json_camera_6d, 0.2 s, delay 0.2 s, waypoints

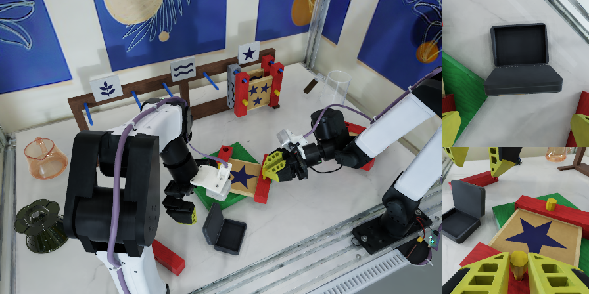R 120 61 805, -94 34 7, -20 -69 69, 14. L -44 128 712, 33 76 56, -38 65 -66, 93. Camera 693, 0 -71 -70
{"right": {"position": [0.120, 0.061, 0.805], "rotation": [-0.286, -0.637, -0.716, -0.196, -0.693, 0.694], "gripper": 0.014}, "left": {"position": [-0.044, 0.128, 0.712], "rotation": [0.865, -0.004, -0.503, -0.381, 0.646, -0.661], "gripper": 0.093}}

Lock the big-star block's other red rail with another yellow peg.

{"right": {"position": [0.119, 0.057, 0.802], "rotation": [-0.264, -0.640, -0.721, -0.196, -0.697, 0.690], "gripper": 0.008}, "left": {"position": [-0.045, 0.129, 0.712], "rotation": [0.865, -0.005, -0.502, -0.381, 0.644, -0.663], "gripper": 0.093}}
